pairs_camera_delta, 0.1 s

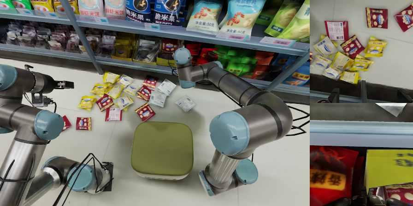R 176 -300 993, 16 -28 95, -98 -17 12, 3. L -427 -76 715, -1 -2 100, -100 3 -1, 88. Camera 1003, -2 -46 -89

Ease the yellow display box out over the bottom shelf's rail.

R: position x=-1 y=-7 z=-18 rotation rx=+0.3 ry=-0.1 rz=+0.0 grip=-1
